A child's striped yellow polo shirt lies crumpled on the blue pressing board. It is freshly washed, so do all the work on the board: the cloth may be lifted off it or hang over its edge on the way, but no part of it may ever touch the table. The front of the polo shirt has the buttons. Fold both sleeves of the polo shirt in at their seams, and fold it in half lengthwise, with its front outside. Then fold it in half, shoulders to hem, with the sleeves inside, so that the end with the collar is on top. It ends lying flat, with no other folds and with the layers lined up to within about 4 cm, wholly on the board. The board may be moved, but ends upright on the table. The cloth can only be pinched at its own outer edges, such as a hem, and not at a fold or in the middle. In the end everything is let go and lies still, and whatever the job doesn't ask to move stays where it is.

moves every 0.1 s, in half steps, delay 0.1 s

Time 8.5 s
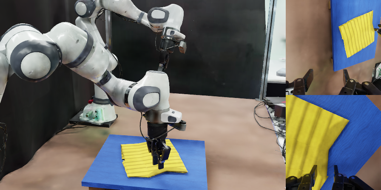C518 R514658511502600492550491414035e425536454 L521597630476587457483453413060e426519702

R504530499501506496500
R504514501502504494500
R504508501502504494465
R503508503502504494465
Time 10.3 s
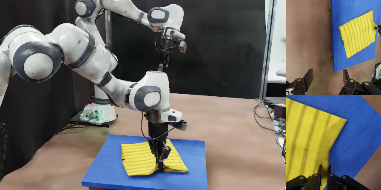C518 R515657512504599489547488412012e426537456 L521597630476587457483453413060e426519702

R478374596468516495490
R480388601467518492490
R485412612467522492490
R491434620467524492490
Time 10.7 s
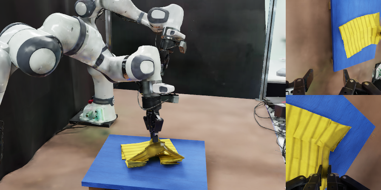C518 R511637525507596474541474413012e421536463 L521597630476587457483453413060e426519702

R495470626471524487490
R496500628474522484490
R497532620477518477490
R496550611480516472490
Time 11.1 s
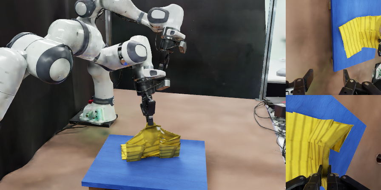C518 R506628545515589458528455415012e424546480 L521597630476587457483453413060e426519702

R497564597482512468490
R496568586485512465490
R498572571491512467490
R497574561496514469490
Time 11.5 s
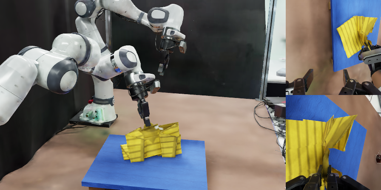C518 R504637560529582450514445418012e423559494 L521597630476587457483453413060e426519702

R501570549506518477490
R506566543513518481490
R511548529512514490490
R513530517510510495490
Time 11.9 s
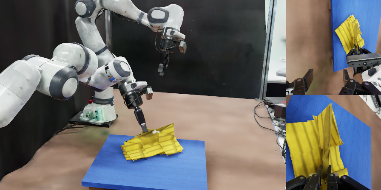C518 R502648568537578449500445416012e421566501 L521597630476587457483453413060e426519702

R511516510506506500524
R508508507504504501524
R496478516503504503535
R489452526501502503526
